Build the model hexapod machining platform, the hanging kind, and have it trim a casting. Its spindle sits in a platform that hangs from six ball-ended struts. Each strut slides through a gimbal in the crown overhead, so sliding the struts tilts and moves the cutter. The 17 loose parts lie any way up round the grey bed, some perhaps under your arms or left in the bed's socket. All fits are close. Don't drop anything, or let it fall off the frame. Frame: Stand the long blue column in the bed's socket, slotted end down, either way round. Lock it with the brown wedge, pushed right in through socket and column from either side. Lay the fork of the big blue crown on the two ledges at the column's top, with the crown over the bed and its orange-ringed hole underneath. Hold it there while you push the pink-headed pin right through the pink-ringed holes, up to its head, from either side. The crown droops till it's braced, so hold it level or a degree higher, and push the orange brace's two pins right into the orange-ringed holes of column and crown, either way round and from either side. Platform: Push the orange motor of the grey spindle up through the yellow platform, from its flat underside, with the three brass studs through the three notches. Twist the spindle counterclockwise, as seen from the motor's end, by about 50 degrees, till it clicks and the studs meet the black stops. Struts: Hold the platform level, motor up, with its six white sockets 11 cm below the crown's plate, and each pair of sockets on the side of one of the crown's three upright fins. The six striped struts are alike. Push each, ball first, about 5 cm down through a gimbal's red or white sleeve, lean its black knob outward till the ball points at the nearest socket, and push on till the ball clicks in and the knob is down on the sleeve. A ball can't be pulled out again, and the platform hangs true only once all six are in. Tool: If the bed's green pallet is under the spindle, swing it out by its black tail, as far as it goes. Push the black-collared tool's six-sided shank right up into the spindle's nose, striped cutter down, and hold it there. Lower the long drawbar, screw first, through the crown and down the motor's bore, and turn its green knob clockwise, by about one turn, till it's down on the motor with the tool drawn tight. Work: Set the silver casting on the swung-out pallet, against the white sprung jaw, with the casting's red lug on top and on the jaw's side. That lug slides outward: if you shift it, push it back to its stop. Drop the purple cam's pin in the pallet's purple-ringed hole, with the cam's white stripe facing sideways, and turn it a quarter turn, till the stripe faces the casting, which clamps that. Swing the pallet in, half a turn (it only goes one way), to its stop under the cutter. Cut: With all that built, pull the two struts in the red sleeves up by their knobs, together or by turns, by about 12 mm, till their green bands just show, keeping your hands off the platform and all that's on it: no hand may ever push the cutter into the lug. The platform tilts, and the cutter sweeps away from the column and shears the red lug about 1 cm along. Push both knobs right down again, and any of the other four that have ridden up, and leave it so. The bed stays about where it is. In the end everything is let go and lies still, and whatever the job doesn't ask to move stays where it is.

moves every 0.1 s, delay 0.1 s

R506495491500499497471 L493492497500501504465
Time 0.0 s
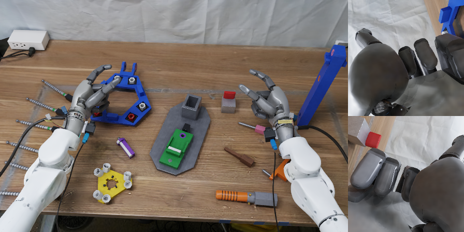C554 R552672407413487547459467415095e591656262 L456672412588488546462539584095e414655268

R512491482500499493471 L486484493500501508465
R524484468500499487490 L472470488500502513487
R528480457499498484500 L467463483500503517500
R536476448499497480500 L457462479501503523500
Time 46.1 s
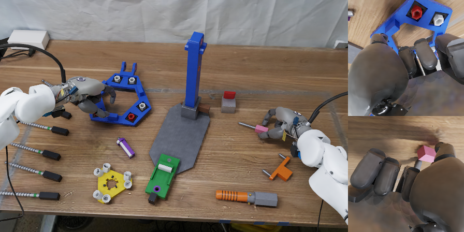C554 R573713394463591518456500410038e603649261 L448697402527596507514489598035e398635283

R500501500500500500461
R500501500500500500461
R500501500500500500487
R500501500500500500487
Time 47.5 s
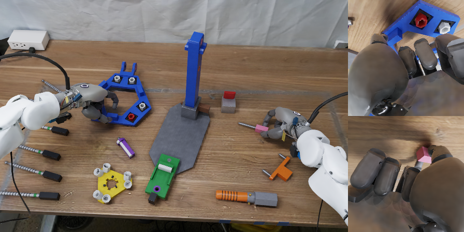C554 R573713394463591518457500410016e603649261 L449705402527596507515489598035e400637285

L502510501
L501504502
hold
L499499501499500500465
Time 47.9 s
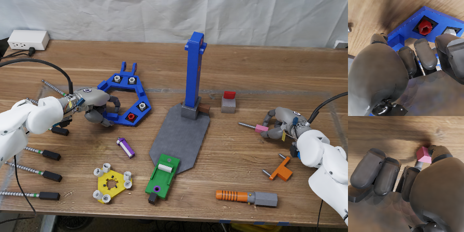C554 R573713394463591518457500410016e603649261 L450709402527596506514489598035e402638286

L500499501499500500465
L500499501500500500491
L500500500500500500491
L500500500500500500491
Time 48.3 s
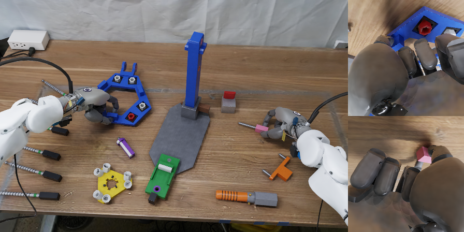C554 R573713394463591518457500410016e603649261 L449709402527596506515490598012e402637286

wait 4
R500489500 L500489500
R499479501 L500478501
R494460504501499501490 L504460500
R489448506 L507446499
R481438509503498502490 L514435493502502499490
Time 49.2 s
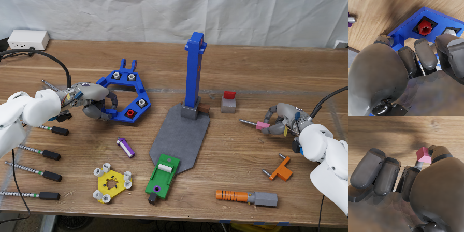C554 R572703394462591516456498410016e605647262 L450697401526596504514492599012e398635284

R475433510503497502490 L517432489501503500490
R472431510503496503490 L519430487501503500490
R473430511503496503490 L519429487501503500490
R473430512503497502490 L519430486
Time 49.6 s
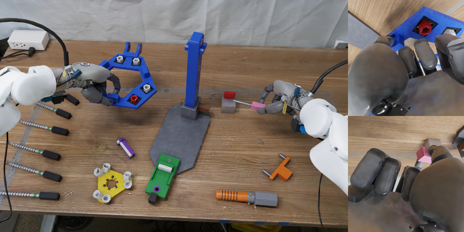C554 R563683396459590516459497409016e606644266 L456676395526596501517494598012e393631281

R473430512503497502490 L520429487501503500490
R470430511504496502490 L522429485501503500490
R471430510504496502490 L523430484501503501490
R474439508503496502490 L525432482501503501490
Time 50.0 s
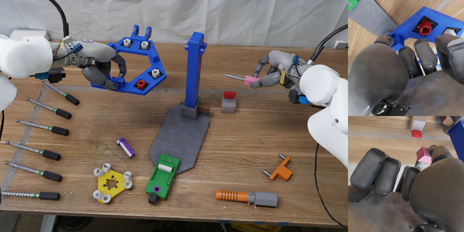C554 R553656400455588515463497407016e606639277 L465648387526597497521497598012e391624283

R478448508503497502490 L526432481501504500490
R483461506502498501490 L531436477501504500490
R486469504e500486516 L534440474501504500490
R490478503 L542453466500506500490e501475520
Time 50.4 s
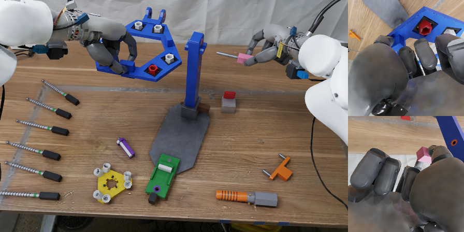C554 R547641402453587516465498406016e605634286 L476626377525597494525500597012e391618290

R493485501502499500490 L546464462499506501490e502473520
R496491500 L540483466499505502490
R496495499 L536496469499506501490
R497496500 L525508479499504501490e499493503
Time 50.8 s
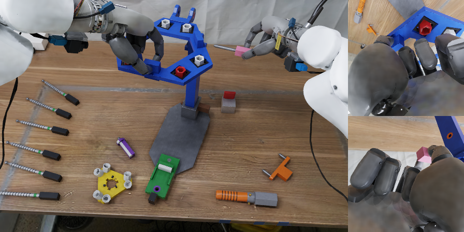C554 R546638403453587516465499406016e605632288 L490618364524596489531503595012e393612296

R497497500 L515512487e495492497
R498497500 L504511496
R498497499 L502508498
R498497499 L501504500
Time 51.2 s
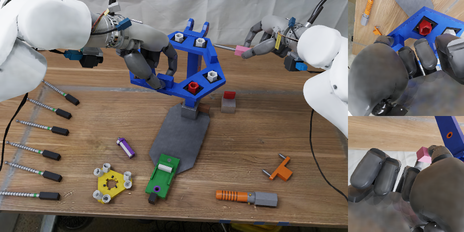C554 R545638403453587516465499406016e605632288 L495622359523597488534504594012e392611296

R499498500 L500502501
Le496493497
Le496493498
L500497501
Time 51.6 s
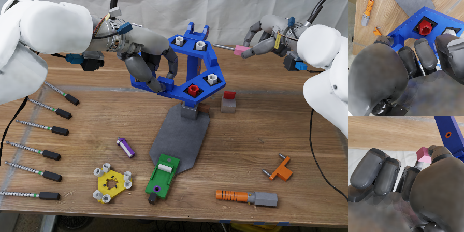C554 R545637403453587516466499406016e605632288 L495624359523597487534504594012e391611295

L501497501
L500497501
L500498501
L500498501
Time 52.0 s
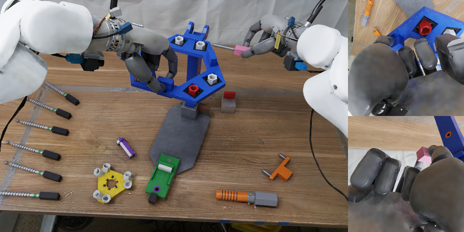C554 R545637403453587516466499406016e605632288 L495623359523597488534504594012e391610295

hold
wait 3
L500503499
L500506499501500500490
L500507499
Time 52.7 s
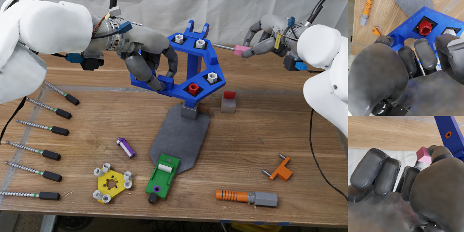C554 R545637403453587516466499406016e605632288 L495624360523597489534502594012e391610295

L500506499501499500490
L500505499
L499507499
L499509500
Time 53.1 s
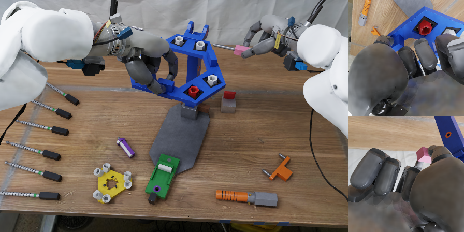C554 R545637403453587516466499406016e605632288 L496625359523597491533501594012e390611293

L499509500
L500509499
L500509499
L500510499
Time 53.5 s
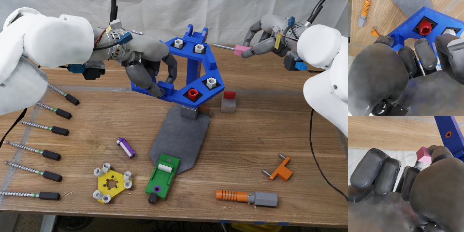C554 R545637403453587516466499406016e605632288 L495628359524597491533501594012e390612292

L500511499
L500511499
L500511499
L500510499
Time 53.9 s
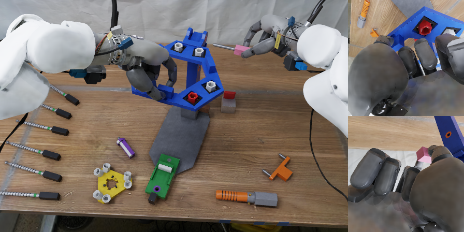C554 R545637403453587516466499406016e605632288 L495631360524597491533501594012e389613291

L500509499
L500509499
L500507499
L500506499
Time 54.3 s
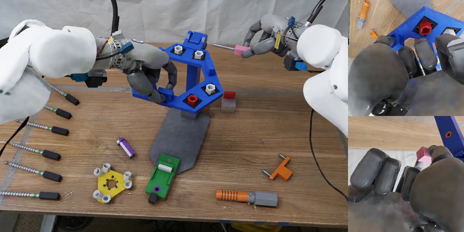C554 R545637403453587516466499406016e605632288 L495633359524597491533501595012e389613290

L500504499
L500504499
L500504499
L500504499
L500503499
L500502499
L500502499
L500502499
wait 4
R497500500
R494499501500501500490
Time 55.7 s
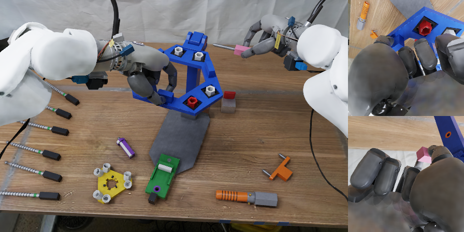C554 R545637403453587517466499406016e605631288 L495634359523597491533501594012e389614290

R494500501
R494501500
R495501500
R493501501
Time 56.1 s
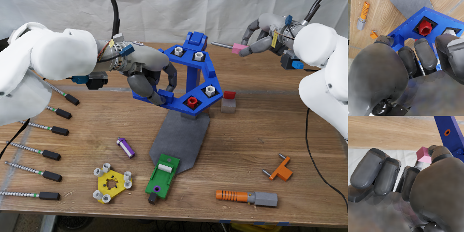C554 R543637403453587517465500406016e604631290 L495634359523597491533501594012e389614290

R492501501
R492502501
R492502502
R492502502
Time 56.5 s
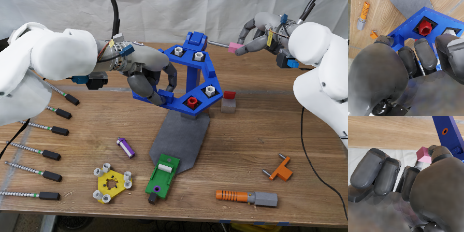C554 R541637404453587517465500406016e602631291 L495634359523597491533501594012e389614290

R492501501
R492501501
R491500501
R491500501
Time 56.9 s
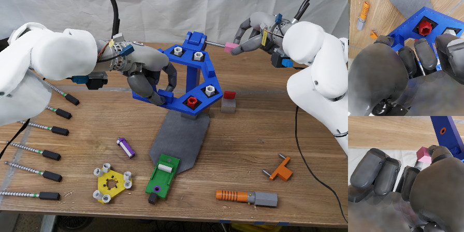C554 R539637405453587517465499406016e601631293 L495634359523597491533501595012e389614290

R491500502
R492500502
R492500502
R492500502
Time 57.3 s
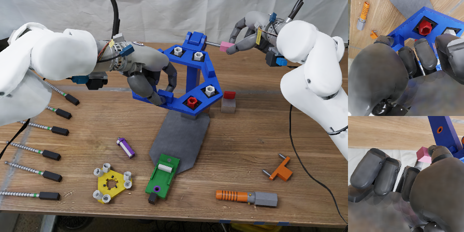C554 R536637406453587517465499406016e599631294 L495634359523597491533501595012e389614290

R491500502
R492500502
R492500502
R492500502
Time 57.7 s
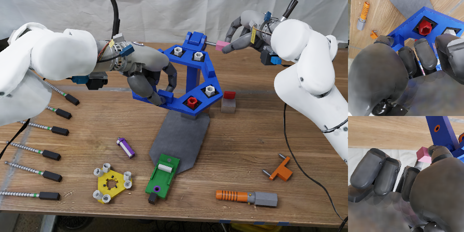C554 R533637407453587517465499406016e597631296 L495634359523597491533501594012e389614290

R491500502
R492499502
R492499502
R492500502
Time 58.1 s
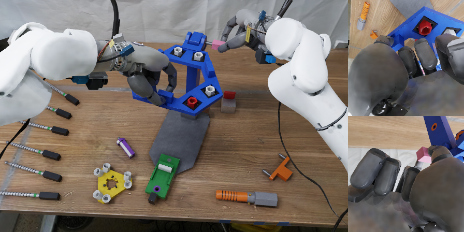C554 R530637407453587517465499406016e595630298 L495634359523597491533501594012e389614290

R491500502
R491500502
R491499502
R492499502
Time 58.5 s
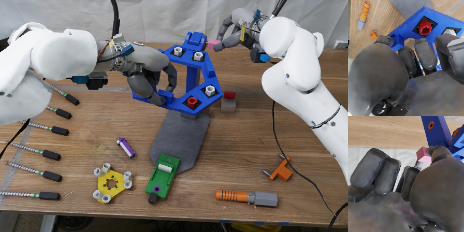C554 R527637408453587517465499406016e594630299 L495634359523597491533501594012e389614290

R493499501
R493500501
R494500501
R495500500
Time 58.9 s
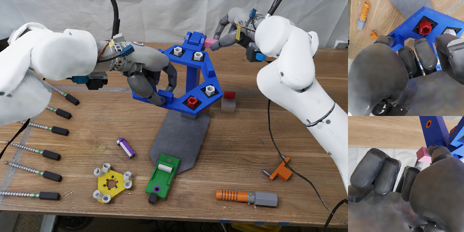C554 R526637409453587517465499406016e592630300 L495634359523597491533501595012e389614290

R496500500
R497500500
R497500499
R497500499
R497500499
R497500499
R498500499
R498500499
R498500499500499500519
R498500499500499500519
R498500499500499500515
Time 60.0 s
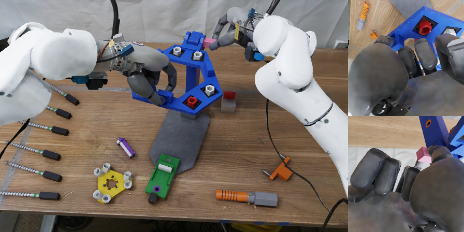C554 R525637409453587517465499406022e592630300 L495634359523597491533501594012e389614290

hold
R502501501
R502501501
hold
R506491498
R511481497
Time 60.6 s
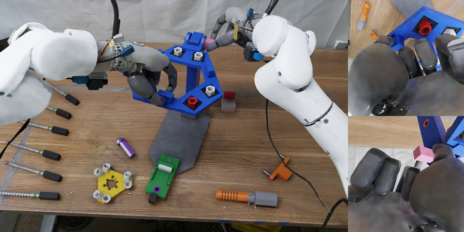C554 R525637409453587516466499406030e593630300 L495634359523597490533501594012e389614290

R525479488500502505500
R536482480501504510500
R546509470500507511523
R548532465500509510523
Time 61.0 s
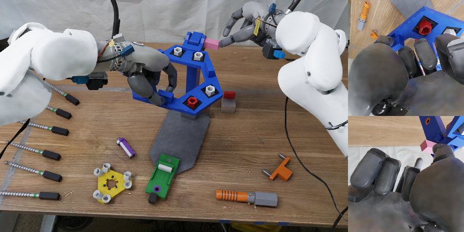C554 R536629402445581520462497408041e599634290 L495634359523597491533501594012e389614290

R546548461499509508512
R544552460499509506500
R542553461499509504500
R541555461499509502500
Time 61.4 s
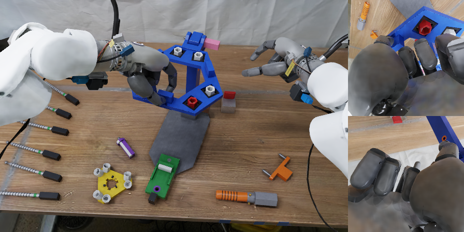C554 R553645388441575529451496413052e603647265 L495634359523597491533501594012e389614290

R539556461499508502500
R539556460498508501500
R539556460498508500500e494505428
R538554460499507500500
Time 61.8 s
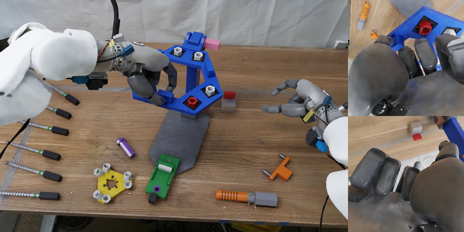C554 R567663375444574536442497418052e600653238 L495634359523597491533501594012e389614290

R537554458499507499500
R538556457498507498500
R537556457498507498500
R538555458499507498500
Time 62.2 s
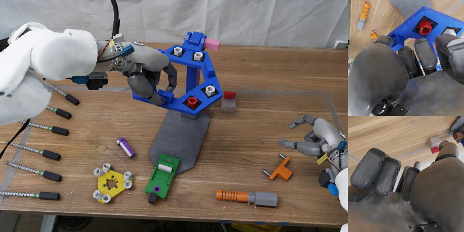C554 R579679362448575541437499423052e597652218 L495634359523597491533501594012e389614290

R531550465499506498500
R524545471498505498500
R511534485498503499500
R502528496
